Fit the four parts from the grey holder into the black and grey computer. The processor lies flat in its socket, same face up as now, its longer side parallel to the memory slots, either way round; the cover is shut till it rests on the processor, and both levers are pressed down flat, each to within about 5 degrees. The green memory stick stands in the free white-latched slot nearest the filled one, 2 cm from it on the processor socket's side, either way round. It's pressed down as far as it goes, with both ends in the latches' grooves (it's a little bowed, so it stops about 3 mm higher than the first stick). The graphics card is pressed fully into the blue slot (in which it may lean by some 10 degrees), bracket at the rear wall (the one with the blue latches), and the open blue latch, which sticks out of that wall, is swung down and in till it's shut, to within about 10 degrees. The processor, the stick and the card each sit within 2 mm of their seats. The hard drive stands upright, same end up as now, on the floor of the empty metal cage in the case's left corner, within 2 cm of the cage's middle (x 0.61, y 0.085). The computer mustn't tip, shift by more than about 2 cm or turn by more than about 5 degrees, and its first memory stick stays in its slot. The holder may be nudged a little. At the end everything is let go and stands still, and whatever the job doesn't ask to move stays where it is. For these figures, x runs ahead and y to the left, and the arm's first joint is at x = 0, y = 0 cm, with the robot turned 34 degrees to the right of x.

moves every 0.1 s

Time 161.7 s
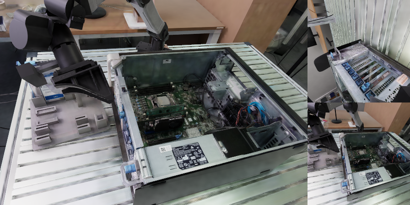C547 R481587327551556435484581557056

R469527521508504504500
R467525519507505506500
R469524516506505506500
R471523515506504506500
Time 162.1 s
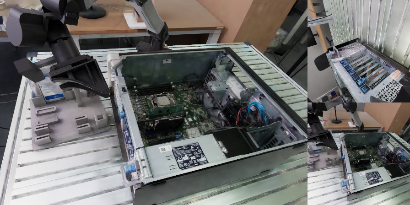C547 R478586331551556435485581557056

R472524514507504506500
R472526514508504506500
R471525514507505506500
R471525511506505507500
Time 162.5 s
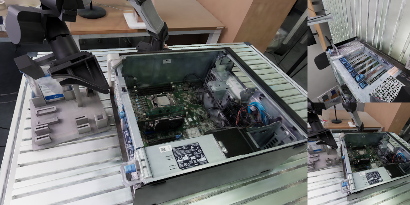C547 R477586334552556436485580558056

R472525508506505507500
R474526507506505507500
R475526506507505506500
R475526506506505507500
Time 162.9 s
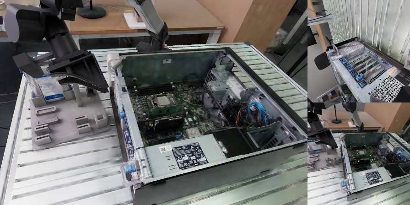C547 R477586334552556436485580558056

R475526506506505507500
R477525505506505506500
R482524503506504506500
R489522501506502504500
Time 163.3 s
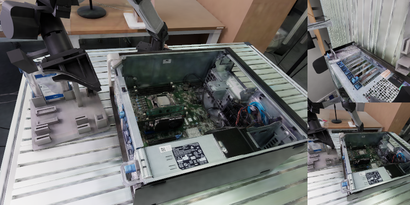C547 R471587336547559435484579559056

R495520499505501503500
R497516498504501501500
R499509499
R500503499
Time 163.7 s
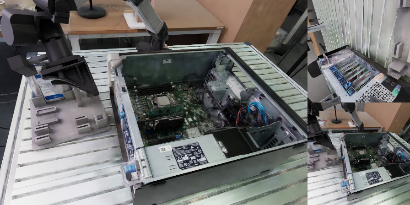C547 R470592336545563437483576563056

hold
hold
hold
R510499491500500499481
R520499482500500499481
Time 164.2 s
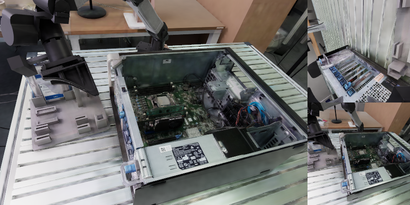C547 R470592336545563437483576563046

R527499476500500499473
R529499475500500500491
R524499479500500500489
R512499487500502500509
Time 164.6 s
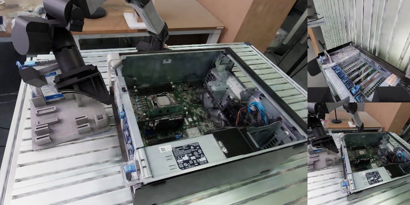C547 R480592328547563438481576562020

R507498490500502500480
R505499492500502500482
R506499492500502500495
R506499492
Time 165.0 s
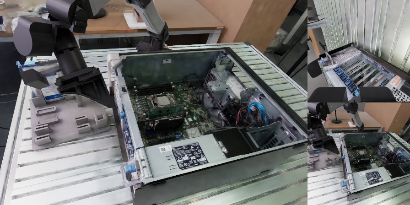C547 R481592326546563437482576563000

R509499491
R511500492
R510500492
R508500494
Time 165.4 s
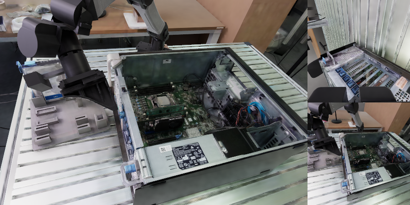C547 R484592324546563437482576563000

R505500496
R503501498
R502501499
hold
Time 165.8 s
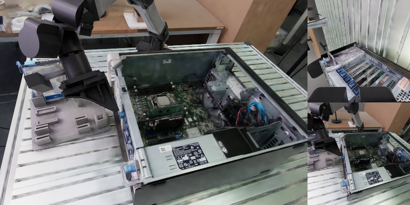C547 R484592323545563437482576563000

hold
R502501500
hold
R501498500
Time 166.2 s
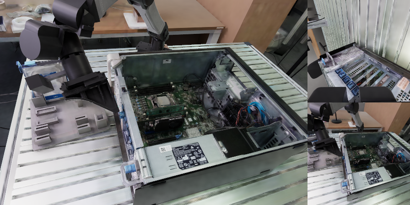C547 R485593323545563437483576563000

R500498500
R500498500
R500498500
R500498500
R500498500
R500498500
hold
R500498500
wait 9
R502499500
R505499500499500500500
R505500500
R504499501
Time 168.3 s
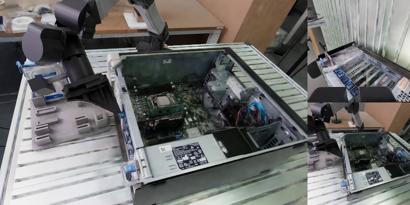C547 R486594323546563437483575564000

R501499500
R500501500
R500504500
R500506501
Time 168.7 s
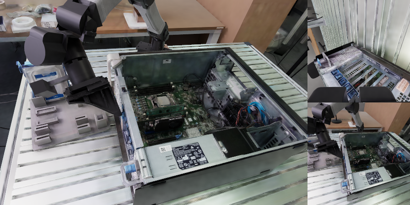C547 R486596323546563437483575564000

R500506500
R500506500
R502504500
R505501500
